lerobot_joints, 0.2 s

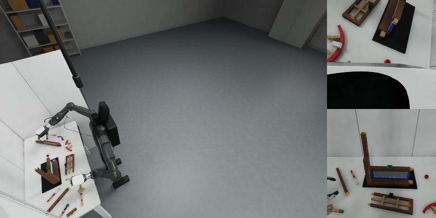R joints -63 -69 78 9 14 4 0, 553 -308 191, 4 62 -79, 93 27 26, 35, tips -60 125 174, -55 183 167, -41 122 106, -58 127 97, -85 124 93. L joints -4 61 -49 -26 3 20 57, 404 265 169, 65 -61 -45, 70 25 67, 46, tips -5 119 188, -5 185 181, 5 124 115, 24 130 113, 45 130 116. Camera -29 1224 1692, -37 -59 -72, -84 53 0
{"right_j1.pos": -62.6, "right_j2.pos": -69.2, "right_j3.pos": 77.7, "right_j4.pos": 9.1, "right_j5.pos": 14.2, "right_j6.pos": 3.8, "right_j7.pos": 0.0, "right_grip.pos": 37, "right_thumb_x.pos": -60.1, "right_thumb_y.pos": 124.9, "right_thumb_z.pos": 173.9, "right_index_x.pos": -54.6, "right_index_y.pos": 183.4, "right_index_z.pos": 166.7, "right_middle_x.pos": -40.7, "right_middle_y.pos": 121.9, "right_middle_z.pos": 105.7, "right_ring_x.pos": -58.5, "right_ring_y.pos": 127.2, "right_ring_z.pos": 97.2, "right_little_x.pos": -85.2, "right_little_y.pos": 123.8, "right_little_z.pos": 92.6, "left_j1.pos": -4.1, "left_j2.pos": 60.6, "left_j3.pos": -49.1, "left_j4.pos": -26.2, "left_j5.pos": 2.5, "left_j6.pos": 19.7, "left_j7.pos": 56.5, "left_grip.pos": 49, "left_thumb_x.pos": -4.9, "left_thumb_y.pos": 118.7, "left_thumb_z.pos": 187.8, "left_index_x.pos": -5.4, "left_index_y.pos": 185.2, "left_index_z.pos": 181.4, "left_middle_x.pos": 4.7, "left_middle_y.pos": 123.7, "left_middle_z.pos": 114.6, "left_ring_x.pos": 23.5, "left_ring_y.pos": 129.6, "left_ring_z.pos": 112.7, "left_little_x.pos": 44.6, "left_little_y.pos": 130.3, "left_little_z.pos": 116.5}

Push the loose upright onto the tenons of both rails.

{"right_j1.pos": -63.5, "right_j2.pos": -70.3, "right_j3.pos": 79.4, "right_j4.pos": 8.4, "right_j5.pos": 6.6, "right_j6.pos": 1.4, "right_j7.pos": -1.4, "right_grip.pos": 43, "right_thumb_x.pos": -59.9, "right_thumb_y.pos": 125.8, "right_thumb_z.pos": 173.7, "right_index_x.pos": -54.5, "right_index_y.pos": 182.6, "right_index_z.pos": 166.7, "right_middle_x.pos": -40.7, "right_middle_y.pos": 121.9, "right_middle_z.pos": 105.7, "right_ring_x.pos": -58.5, "right_ring_y.pos": 127.2, "right_ring_z.pos": 97.2, "right_little_x.pos": -85.2, "right_little_y.pos": 123.8, "right_little_z.pos": 92.6, "left_j1.pos": -4.1, "left_j2.pos": 60.6, "left_j3.pos": -49.1, "left_j4.pos": -26.2, "left_j5.pos": 2.5, "left_j6.pos": 19.7, "left_j7.pos": 56.5, "left_grip.pos": 53, "left_thumb_x.pos": -4.9, "left_thumb_y.pos": 118.9, "left_thumb_z.pos": 187.7, "left_index_x.pos": -5.4, "left_index_y.pos": 185.0, "left_index_z.pos": 181.4, "left_middle_x.pos": 4.7, "left_middle_y.pos": 123.7, "left_middle_z.pos": 114.6, "left_ring_x.pos": 23.5, "left_ring_y.pos": 129.6, "left_ring_z.pos": 112.7, "left_little_x.pos": 44.6, "left_little_y.pos": 130.3, "left_little_z.pos": 116.5}
